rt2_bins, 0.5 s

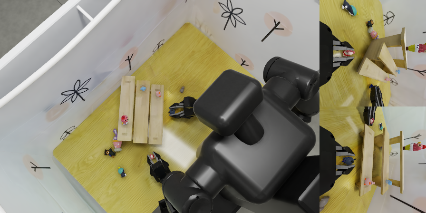R 248 -12 39, 56 61 -56, 73 -68 0, 29. L 170 211 24, 80 -22 -56, -26 -96 0, 21. Camera 101 225 1349, 16 -16 -98, -72 -69 0

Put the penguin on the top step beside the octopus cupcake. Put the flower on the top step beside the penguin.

0 128 128 149 128 128 128 194 128 127 149 128 128 128 212
